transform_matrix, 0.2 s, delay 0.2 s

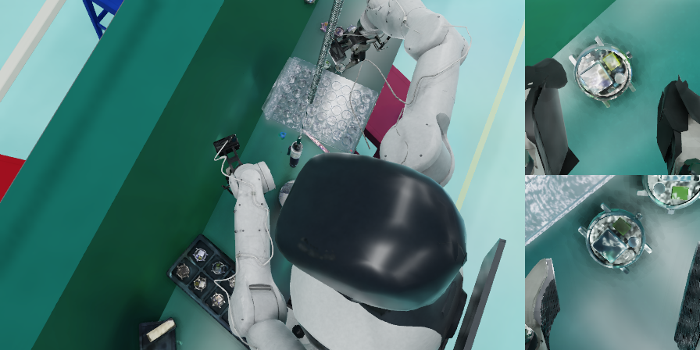R 232 -650 59, 23 29 -93, 79 -61 0, 59. L 370 -168 61, 29 -24 -93, -65 -76 0, 41. Camera 176 90 1372, 10 -21 -97, -91 -43 0
right matrix: 0.566 0.791 0.230 0.232 0.735 -0.611 0.293 -0.650 0.373 0.003 -0.928 0.059; gripper: 0.059
left matrix: 0.704 -0.649 0.288 0.370 -0.602 -0.761 -0.241 -0.168 0.376 -0.004 -0.927 0.061; gripper: 0.041

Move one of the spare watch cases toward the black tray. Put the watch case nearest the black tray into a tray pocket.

right matrix: 0.572 0.787 0.233 0.231 0.731 -0.617 0.291 -0.648 0.373 0.003 -0.928 0.049; gripper: 0.055
left matrix: 0.706 -0.647 0.289 0.373 -0.600 -0.763 -0.241 -0.166 0.376 -0.004 -0.926 0.054; gripper: 0.062
